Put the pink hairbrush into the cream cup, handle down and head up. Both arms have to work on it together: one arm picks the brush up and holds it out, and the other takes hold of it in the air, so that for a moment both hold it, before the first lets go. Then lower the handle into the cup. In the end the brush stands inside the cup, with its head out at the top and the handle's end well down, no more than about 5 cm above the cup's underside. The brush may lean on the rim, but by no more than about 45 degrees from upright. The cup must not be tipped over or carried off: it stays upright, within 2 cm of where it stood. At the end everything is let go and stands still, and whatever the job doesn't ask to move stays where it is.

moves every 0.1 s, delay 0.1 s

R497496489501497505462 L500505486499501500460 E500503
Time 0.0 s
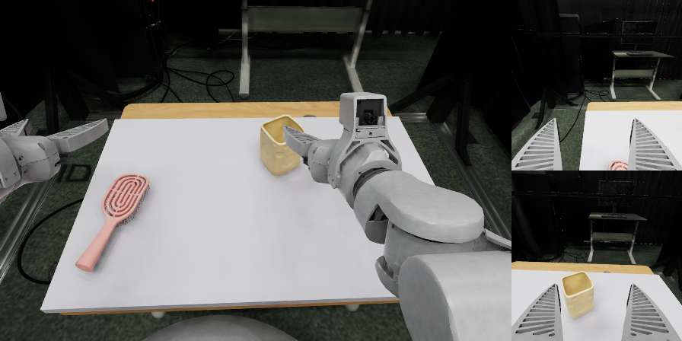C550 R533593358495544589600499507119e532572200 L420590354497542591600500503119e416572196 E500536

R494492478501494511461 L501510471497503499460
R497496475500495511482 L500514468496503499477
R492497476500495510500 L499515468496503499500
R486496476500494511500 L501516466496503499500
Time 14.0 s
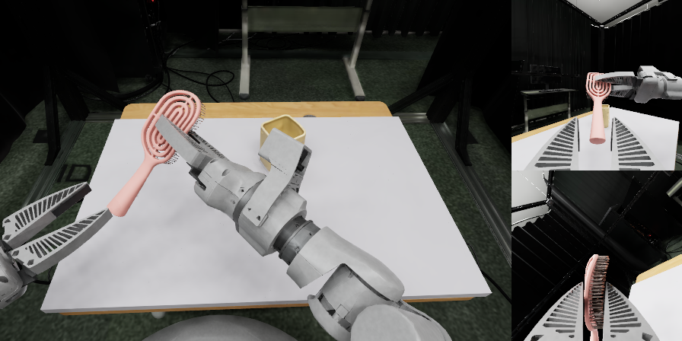C550 R470578341430497572544577547035e525573196 L442593315571500571571500429055e392570172 E500536

R519494514501502496490e515499510 L471493480
R527491519502502495490 L471492481
R529488522502503495490 L483496488
R531487524501503494490 L495500495
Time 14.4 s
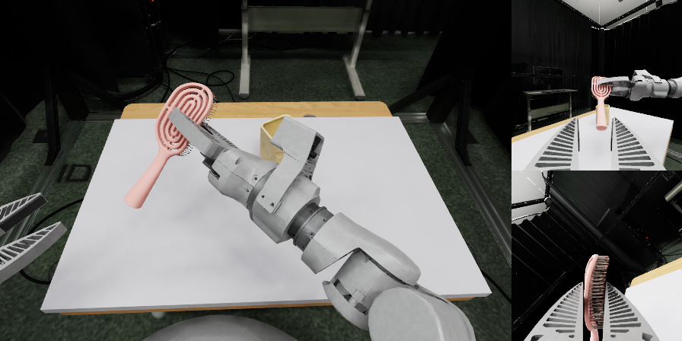C550 R476576345431499573549574547035e529572200 L432589307571501571571500429055e387569165 E500536

R531488523501503494490 Le493495499
R532487524502504493490 Le493495500
R532488524502504493490 L498501499
R532487524502504494490
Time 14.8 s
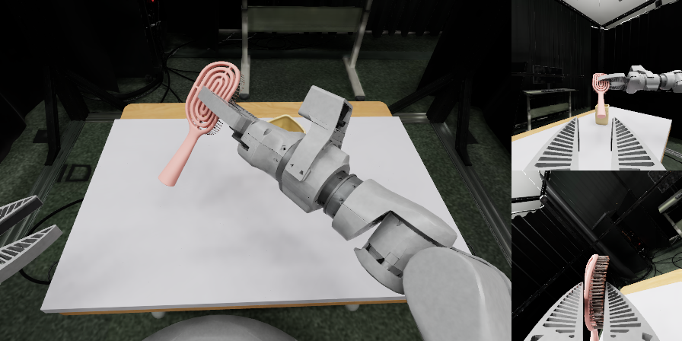C550 R486572354434504575557568546034e534569207 L431589306571501571571500429055e385567164 E500536

R532487524502504493490
R532486525502504492490
R532486525502504492490
R531486524503504491490
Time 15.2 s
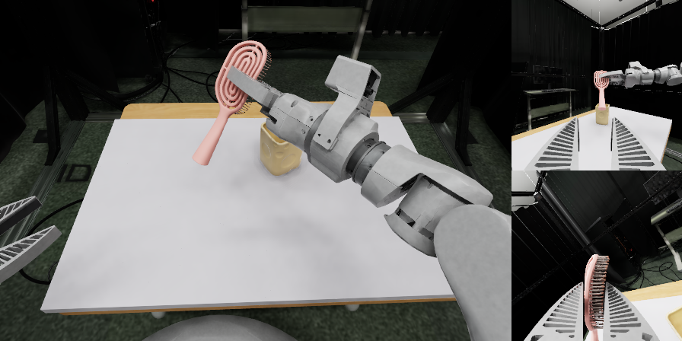C550 R498569363439508579565561545034e538564214 L431589306571501571571500429055e385567164 E500536

R530486525503505491490
R529485525503505491490 Le494495501
R529486525503506489490 Le494495501
R528486524504506488490 L498502500
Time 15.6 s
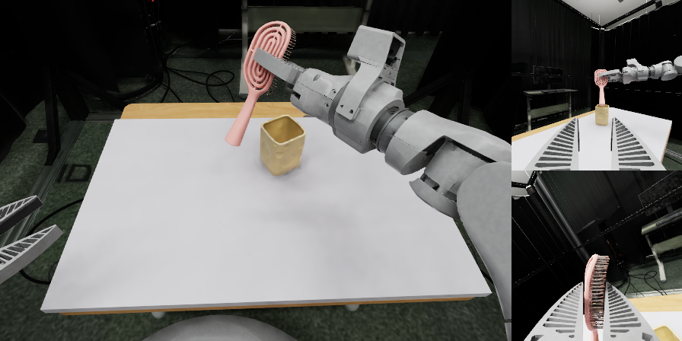C550 R508566373445513583576550543034e542559220 L431589306571501571571500429055e384566164 E500536

R522487520504505490490
R519489518503505489490
R515491516503506488490
R513490514503505490490
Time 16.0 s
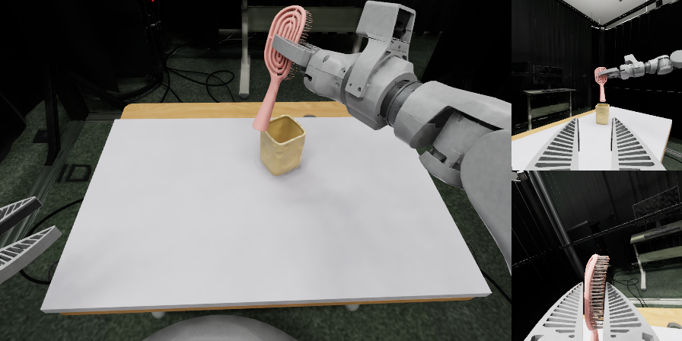C550 R516563381454517587585535539034e543556223 L431590306571501571571500429055e384566164 E500536

R507492508502503495490
R505494508503505492490
R503497509504506486490
R499497505503504491490
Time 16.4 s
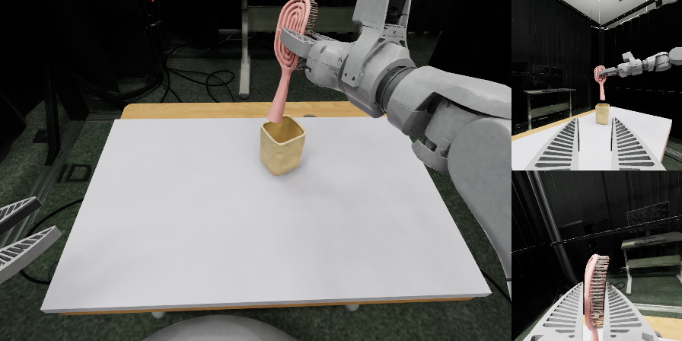C550 R519562385462519590592521534034e543555224 L431590306571501571571500429055e384566164 E500536

R499500502502503495490
R496502501502503494490
R494503500502503493490
R494503499502504493490
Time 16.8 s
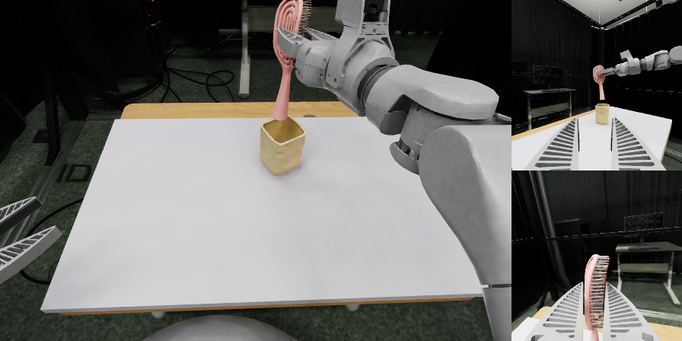C550 R517562386468519593595510531034e541557222 L431590306571501571571500429055e383566164 E500536

R495503499501503494490 Le496496501
R497501500 Le496496501
hold
hold
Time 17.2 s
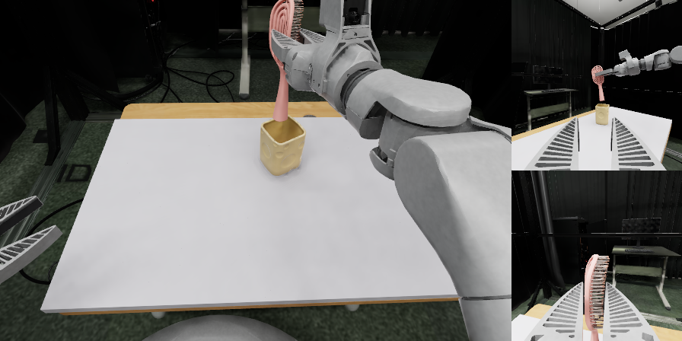C550 R515562385472520594596504528034e539558221 L431589306571501571571500429055e383565164 E500536

hold
hold
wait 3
R503514498
R506528496
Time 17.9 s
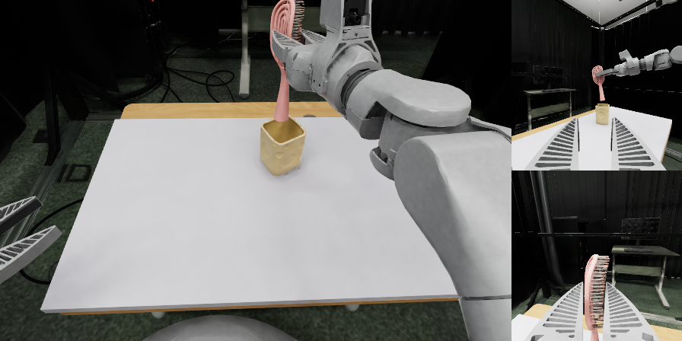C550 R516563386472520594596503528034e539558221 L431589306571501571571500429055e382565164 E500536

R504525495
R501526495
R500532496
R499538495
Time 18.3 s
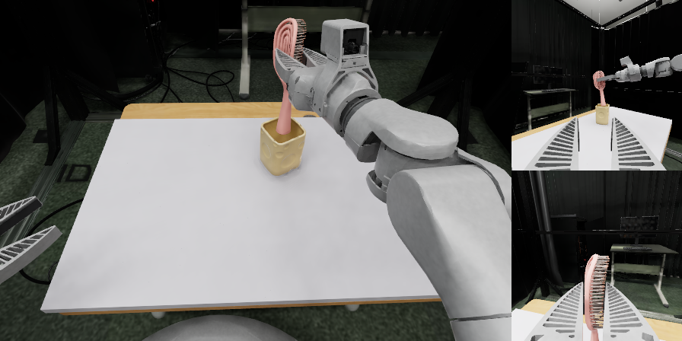C550 R518573385473520594596503527034e539560219 L431589306571501571571500429055e382565164 E500536

R498533495
R497527495
R497522496
R497518497
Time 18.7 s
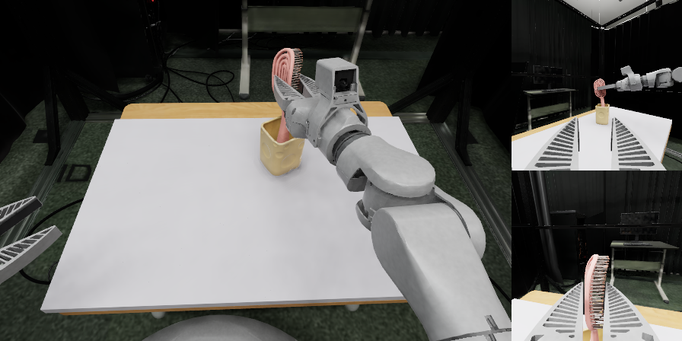C550 R518585383473520594596503527034e538562217 L431589306571501571571500429055e382565164 E500536

R498510498
R498508498
R498508498
R498509498
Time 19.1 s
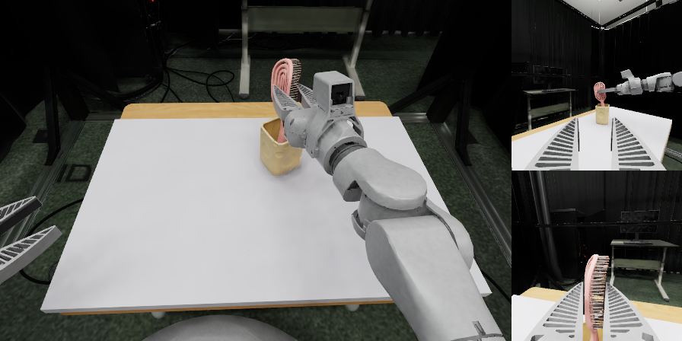C550 R518589383473520594596503527034e538562217 L431589306571501571571500429055e382565164 E500536

R498507499
R498505499
R498504499
R498504500
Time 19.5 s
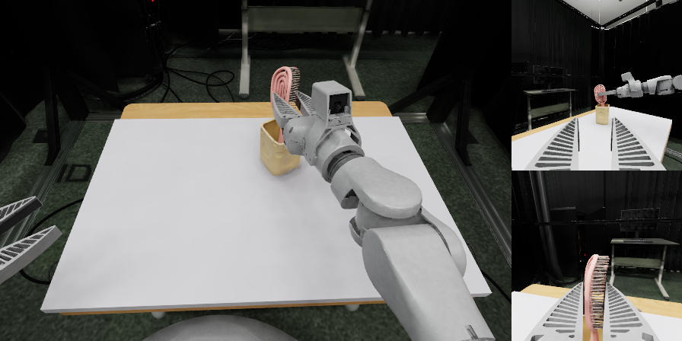C550 R518593382473520594596503527034e537562217 L431589306571501571571500429055e382565164 E500536

R498503500
R498498501
R498496501
R498496501
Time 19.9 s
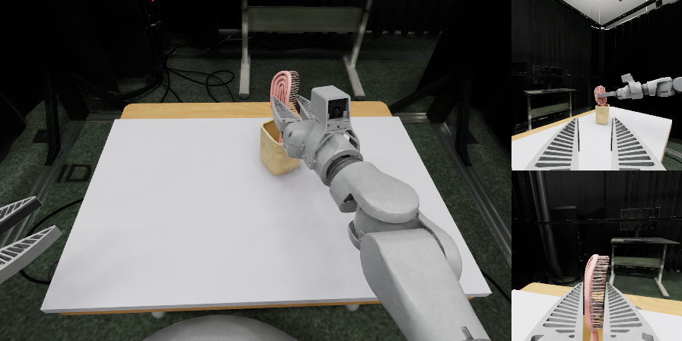C550 R518595382473521594596503527034e537562217 L431589306571501571571500429055e382565164 E500536

R498497501
R498497500
R499498500
hold
hold
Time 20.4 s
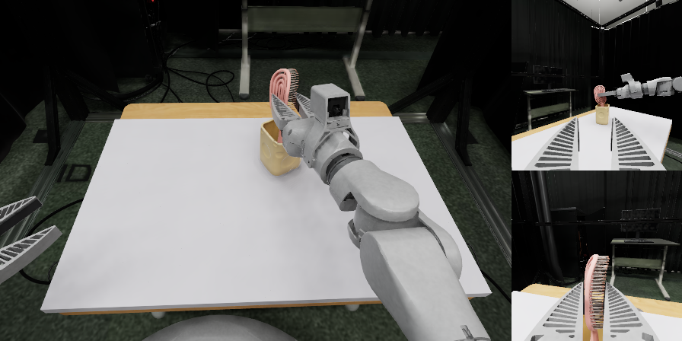C550 R517594382472520594596503528034e537561217 L431589306571501571571500429055e382565164 E500536

hold
R500500500500500500540
R500500500500500500540
R500500500500500500540
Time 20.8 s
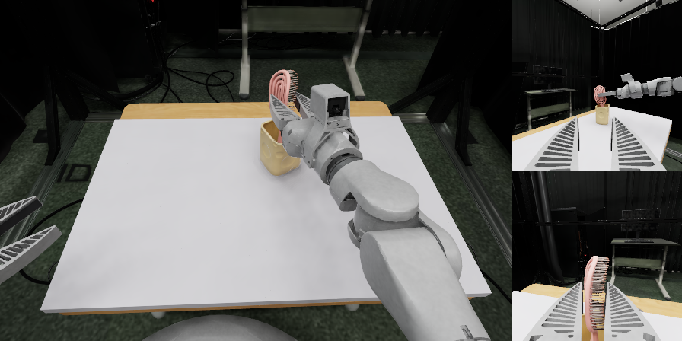C550 R517594382472520594596503528065e537561217 L431589306571501571571500429055e382565164 E500536

R500500500500500500520
R500500500500500500511
hold
hold
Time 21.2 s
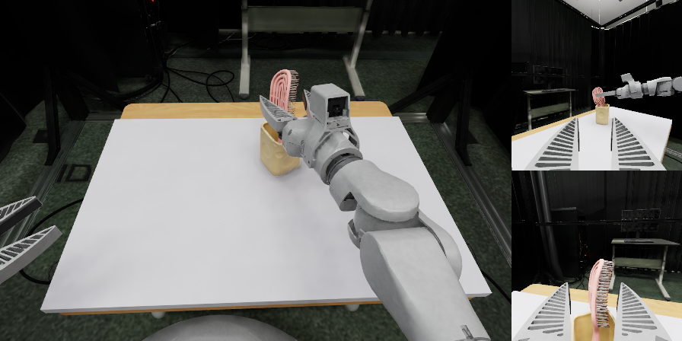C550 R517594382472520594596503528084e537562217 L431589306571501571571500429055e382565164 E500536

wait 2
R504497486
R507493472
R510501472
R511501472
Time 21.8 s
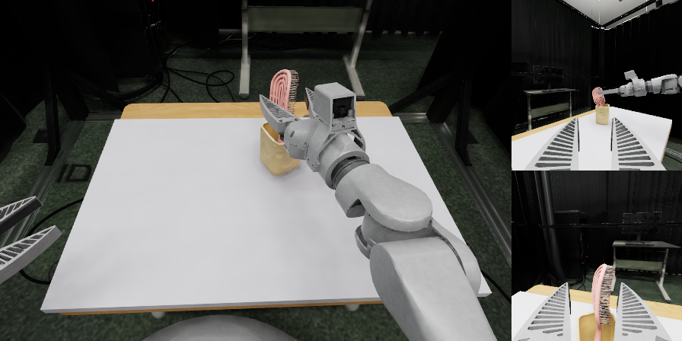C550 R517590376471519594596503529084e540567210 L431589306571501571571500429055e382565164 E500536

R512495469
R512494469
R509500479
R511491475
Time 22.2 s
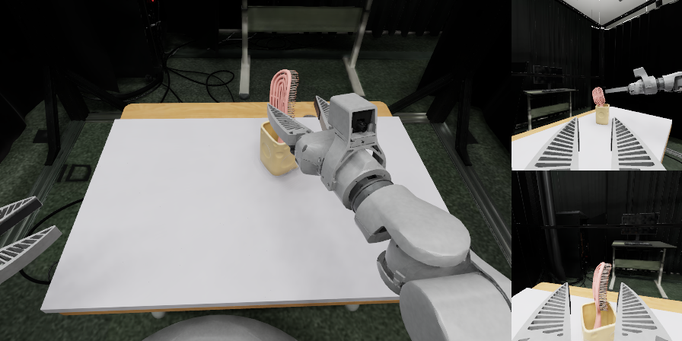C550 R520587366471519594596503529084e544574200 L431589306571501571571500429055e382565164 E500536

R514478464
R510486475
R504502490
R504504498
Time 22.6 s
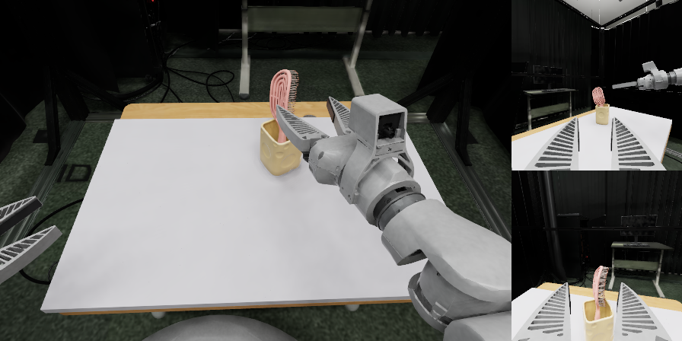C550 R523580357471519594596503529084e548577192 L431589306571501571571500429055e382565164 E500536

R504502499
R504502499
R504502499
R503502499
R502501500
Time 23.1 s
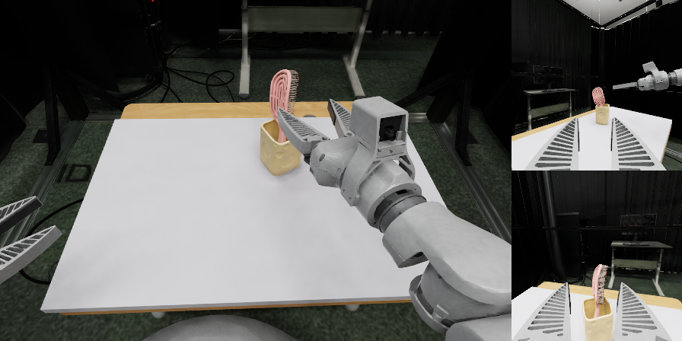C550 R524581356472520594596503528084e548577192 L431589306571501571571500429055e382565164 E500536

hold
hold
hold
hold
